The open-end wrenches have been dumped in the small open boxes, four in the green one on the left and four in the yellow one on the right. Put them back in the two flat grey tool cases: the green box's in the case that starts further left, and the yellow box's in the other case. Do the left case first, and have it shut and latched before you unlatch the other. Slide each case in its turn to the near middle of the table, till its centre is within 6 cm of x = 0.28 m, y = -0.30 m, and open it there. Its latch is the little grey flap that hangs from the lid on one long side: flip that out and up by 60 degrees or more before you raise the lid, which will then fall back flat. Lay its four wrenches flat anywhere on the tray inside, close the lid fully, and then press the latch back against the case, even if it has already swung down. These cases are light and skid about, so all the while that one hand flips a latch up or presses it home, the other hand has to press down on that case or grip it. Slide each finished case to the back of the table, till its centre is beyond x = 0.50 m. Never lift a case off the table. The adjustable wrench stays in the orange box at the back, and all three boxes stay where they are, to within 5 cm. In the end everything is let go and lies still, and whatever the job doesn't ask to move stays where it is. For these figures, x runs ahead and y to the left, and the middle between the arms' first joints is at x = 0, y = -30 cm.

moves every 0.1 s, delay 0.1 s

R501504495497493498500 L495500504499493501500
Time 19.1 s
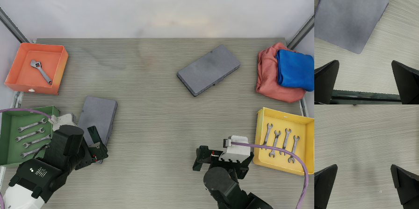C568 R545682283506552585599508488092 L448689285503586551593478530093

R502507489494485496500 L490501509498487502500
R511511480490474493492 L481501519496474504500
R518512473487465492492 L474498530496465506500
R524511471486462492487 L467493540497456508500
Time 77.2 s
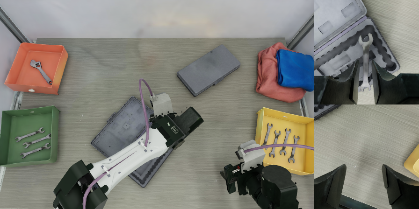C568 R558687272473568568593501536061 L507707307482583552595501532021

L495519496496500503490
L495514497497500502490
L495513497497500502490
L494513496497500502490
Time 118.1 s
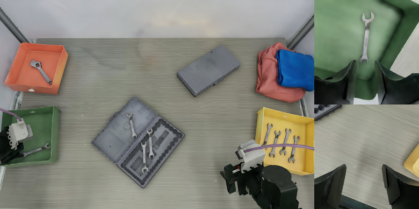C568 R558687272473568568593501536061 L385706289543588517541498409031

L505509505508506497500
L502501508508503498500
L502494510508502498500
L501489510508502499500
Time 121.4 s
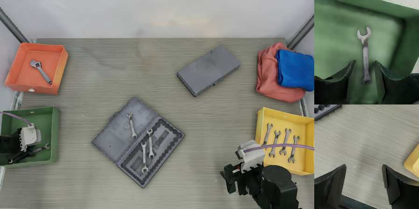C568 R558687272473568568593501536061 L390714291552584513531496405031

L504509500
L502505501
L501504500
L500504499
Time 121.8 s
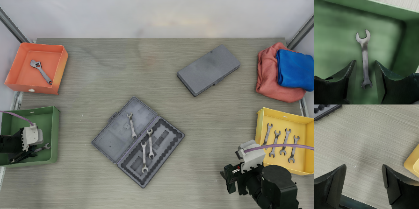C568 R558687272473568568593501536061 L391715291553584512531494405031

L500504499
L500504499
L500504499
L500504499
L500504499
L500504499
L500504499
L500504499
L500504499499501500477
L500504499499501500477
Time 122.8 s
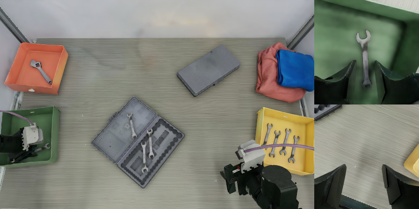C568 R558687272473568568593501536061 L391715292552584512531495405025

L501504497499501500483
L501503495498500499488
L501503495498500499488
L501503495498500499488
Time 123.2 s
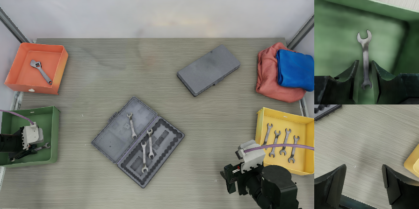C568 R558687272473568568593501536061 L391715292552584513531495405021

L502498494499501500490
L503493493500500501490
L504474492501500501490
L505455490502500502490
L506432495502497502490
L506413502503494502490
L520423507504479501490
L538444504503466498490
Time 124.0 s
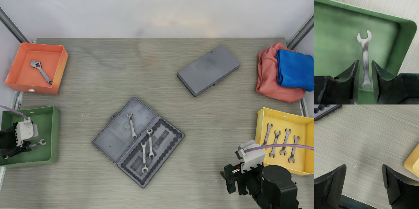C568 R558687272473568568593501536061 L391698295548586518535500406021

L560469492500456494490
L567481495501451492490
L565486499503447492490
L560487504505445493490
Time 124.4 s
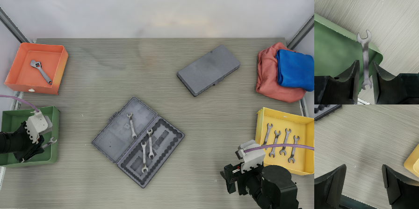C568 R558687272473568568593501536061 L413694289542586530566494425021

L555488505506443495490
L553488507507442495490
L552489508507441495490
L551491508508440494490
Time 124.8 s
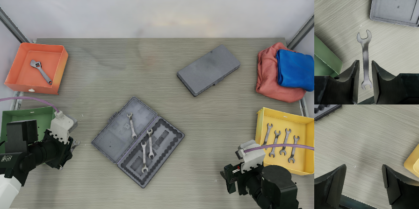C568 R558687272473568568593501536061 L434694285527586543591493459021

L550494509509440494490
L550496508510441494490
L550498510510450494490
L551500511510458495490
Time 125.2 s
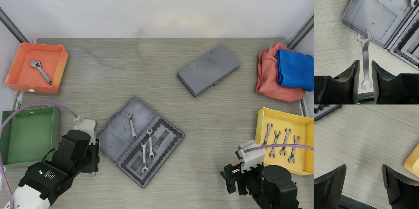C568 R558687272473568568593501536061 L455698280507587548600493498021

L554497515511470495490
L559494517513480494490
L557497515512487495490
L555500514511490495490
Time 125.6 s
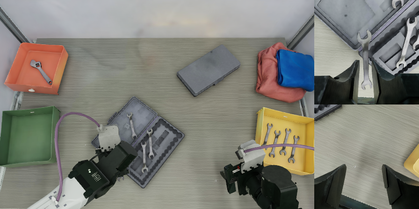C568 R558687272473568568593501536061 L473704278498587550599495514021

L544497515510492495490
L534492516510494495490
L519486517510495495490
L510481518510495495490
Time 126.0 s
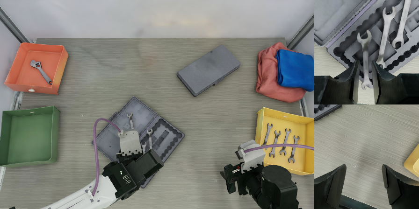C568 R558687272473568568593501536061 L484709277496586550598495517021

L506480517509496496490
L505481517509497496490
L505481516508497497490
L504482516508497497490
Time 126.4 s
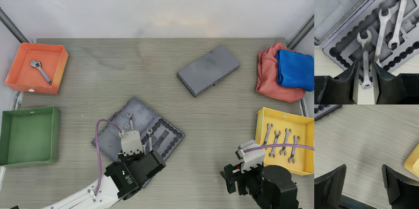C568 R558687272473568568593501536061 L484708277496586551598494518021

L504483514507498497490
L501488510505498498490
L499491506503499498490
L500493503
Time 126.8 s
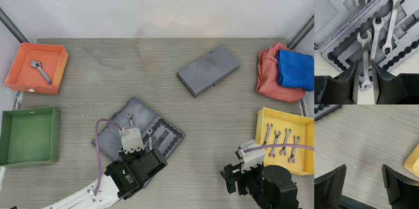C568 R558687272473568568593501536061 L485705280496583556598492519021

L501494502
L500497501
hold
hold
